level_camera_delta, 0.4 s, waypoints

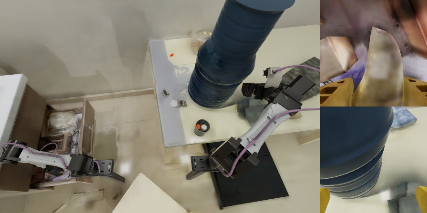R 429 591 431, -3 53 85, 100 0 3, 94. L -680 1188 166, -29 96 3, 25 5 97, 50. Camera 1286, 0 88 48, 100 0 0

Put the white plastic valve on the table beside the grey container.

R500500500 L515477493499498495493
